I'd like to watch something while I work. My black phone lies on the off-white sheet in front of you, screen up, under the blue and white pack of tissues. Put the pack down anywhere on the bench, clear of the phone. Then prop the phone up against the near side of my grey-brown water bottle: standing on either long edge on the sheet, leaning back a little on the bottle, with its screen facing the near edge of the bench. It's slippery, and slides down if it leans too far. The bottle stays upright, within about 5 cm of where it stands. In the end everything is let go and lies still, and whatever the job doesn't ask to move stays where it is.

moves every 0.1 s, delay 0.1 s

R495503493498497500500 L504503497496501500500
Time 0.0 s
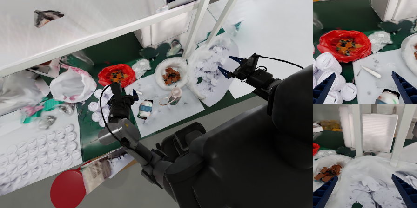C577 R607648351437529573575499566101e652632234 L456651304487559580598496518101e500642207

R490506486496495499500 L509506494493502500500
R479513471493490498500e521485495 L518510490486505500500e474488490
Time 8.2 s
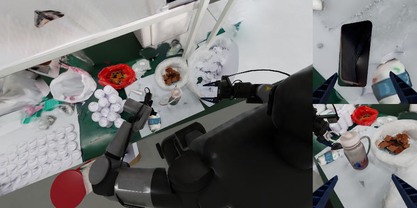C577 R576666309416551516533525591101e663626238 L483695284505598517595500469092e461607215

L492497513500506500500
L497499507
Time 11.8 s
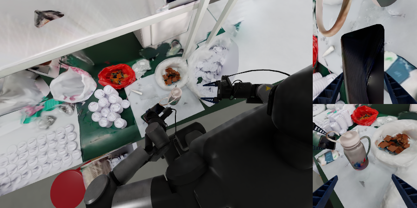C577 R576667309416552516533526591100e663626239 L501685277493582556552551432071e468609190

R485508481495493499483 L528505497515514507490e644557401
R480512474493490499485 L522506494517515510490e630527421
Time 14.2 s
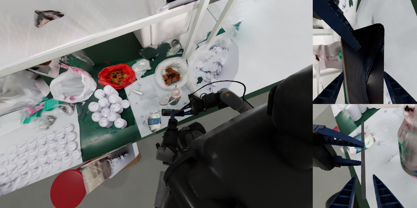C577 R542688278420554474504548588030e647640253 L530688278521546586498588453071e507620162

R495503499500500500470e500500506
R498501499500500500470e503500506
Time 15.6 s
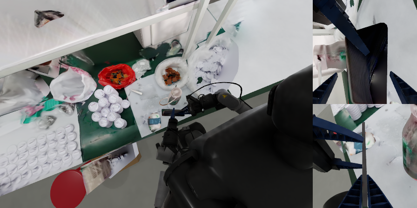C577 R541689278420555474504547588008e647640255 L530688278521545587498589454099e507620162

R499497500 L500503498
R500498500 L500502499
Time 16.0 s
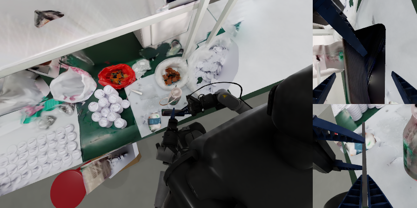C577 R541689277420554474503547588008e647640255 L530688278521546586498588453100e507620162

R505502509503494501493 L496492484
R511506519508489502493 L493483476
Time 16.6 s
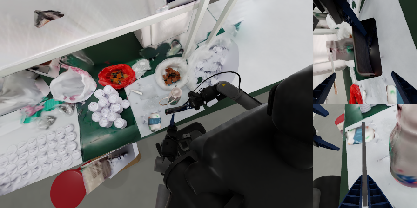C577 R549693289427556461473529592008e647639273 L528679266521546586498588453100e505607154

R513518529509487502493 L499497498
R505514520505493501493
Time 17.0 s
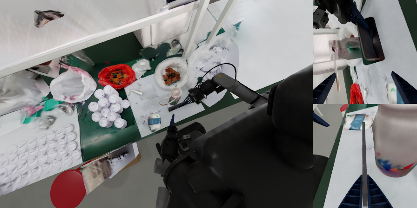C577 R551699297430558457462521590008e644637282 L528678266521547586498588453100e505605153

R500505505
R500503502
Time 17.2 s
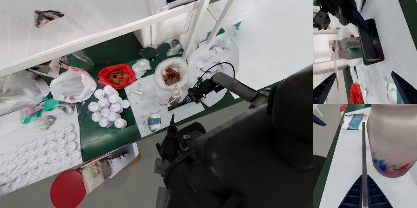C577 R551700298431558457462521590008e644637284 L528678266521546586498588453100e505605153

hold
hold
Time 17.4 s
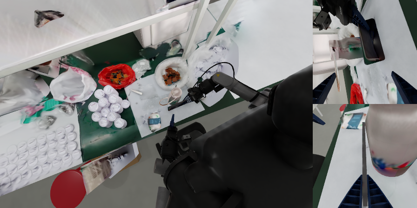C577 R551701298431558457462521590008e643637284 L528678266521546586498588453100e505605153

hold
R499500500500500500523
R500500500500500500523
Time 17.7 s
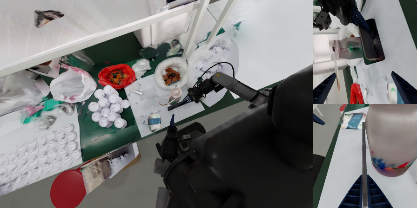C577 R551701298431558457462521590013e643637284 L528678266521546586498588453100e505605153

R500500500500500500517
hold
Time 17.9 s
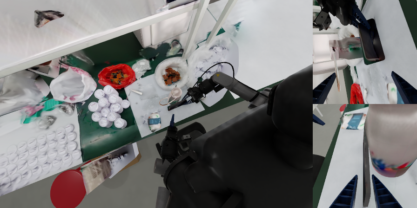C577 R551700298431558457462521590029e643637284 L528678266521546586498588453100e505605153

hold
hold
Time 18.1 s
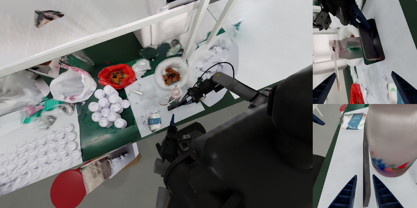C577 R551700298431558457462521590029e643637284 L528678266521546586498588453100e505605153

hold
R505497502
R509493505
R520483512
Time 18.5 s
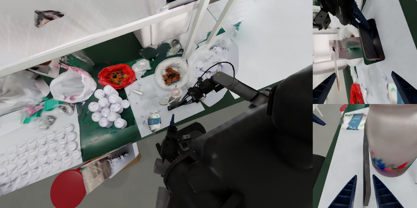C577 R552699299431558457462521590029e645636285 L528678266521546586498588453100e505605153

R527475517
R530469519501500499511e529479514
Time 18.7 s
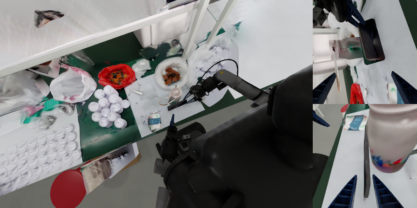C577 R558694302431558457462521590029e649634287 L528678266521546586498588453100e505605153

R529465518501500499511e530475515
R522475512501500499509
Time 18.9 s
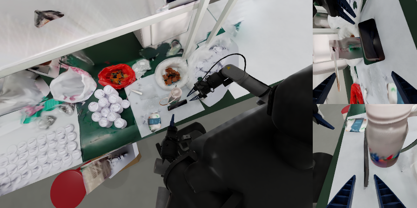C577 R563686306431558457462521590039e654630289 L528678266521546586498588453100e505605153

R514484508500500500505
R507493502
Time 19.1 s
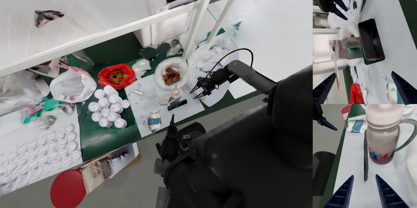C577 R566683307431558457462521590043e657627290 L528678266521546586498588453100e505605153

R503498502e505494505
Re504495504
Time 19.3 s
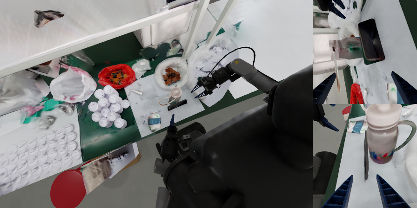C577 R566682308430558457462521590044e658626291 L528678266521546586498588453100e505605153

hold
hold
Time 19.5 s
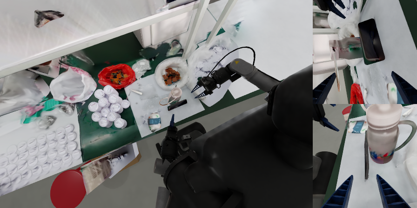C577 R567682308431558457462521590044e658626291 L528678266521546586498588453100e505605153

hold
hold
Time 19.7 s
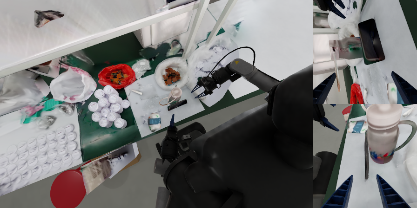C577 R567682308431558457462521590044e658626291 L528678266521546586498588453100e505605153

hold
hold
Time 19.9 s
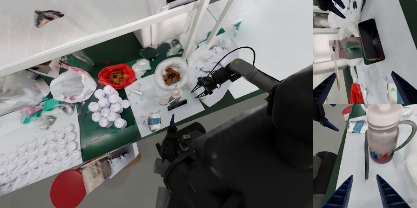C577 R567682308431558457462521590044e658626291 L528678266521546586498588453100e505605153

hold
hold
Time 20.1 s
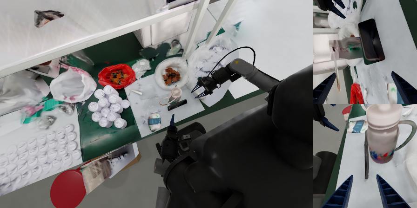C577 R567682308431558457462521590044e658626291 L528678266521546586498588453100e505605153

hold
hold
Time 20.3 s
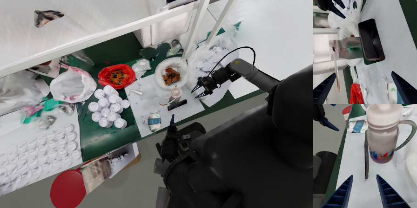C577 R567682308431558457462521590044e658626291 L528678266521546586498588453100e505605153

hold
hold
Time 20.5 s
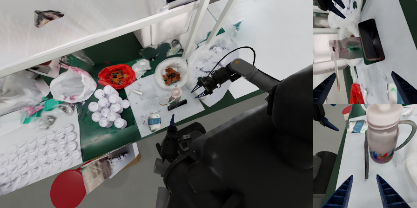C577 R567682308431558457462521590044e658626291 L528678266521546586498588453100e505605153

hold
hold
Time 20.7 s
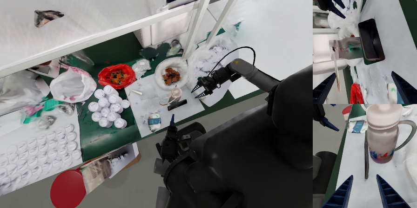C577 R567682308431558457462521590044e658626291 L528678266521546586498588453100e505605153

done
